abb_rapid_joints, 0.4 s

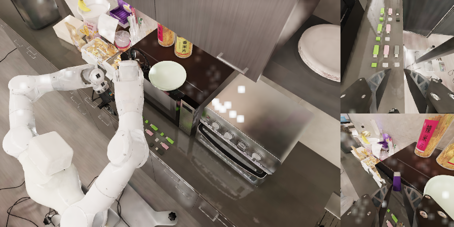R joints 32 -91 -21 -55 132 43 -8, 598 190 343, 55 53 -65, 70 -72 0, 18. L joints -2 -26 10 -90 -36 19 -69, 432 211 67, 2 -49 -87, -100 -4 0, 32. Camera 123 -486 1242, 37 35 -86, 69 -72 0
T_ROB_R: MoveAbsJ [32.5,-90.6,-21.2,-55.1,131.8,42.5,-7.5], vmax, fine, tool0;
T_ROB_R: g_MoveTo 18.3;
T_ROB_L: MoveAbsJ [-1.9,-25.6,9.8,-89.8,-35.8,19.3,-68.5], vmax, fine, tool0;
T_ROB_L: g_MoveTo 31.6;

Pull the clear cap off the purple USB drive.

T_ROB_R: MoveAbsJ [36.5,-79.3,-20.8,-73.3,129.9,41.0,-5.6], vmax, fine, tool0;
T_ROB_R: g_MoveTo 0.0;
T_ROB_L: MoveAbsJ [-1.5,-27.3,9.5,-91.1,-36.7,21.7,-66.6], vmax, fine, tool0;
T_ROB_L: g_MoveTo 32.7;
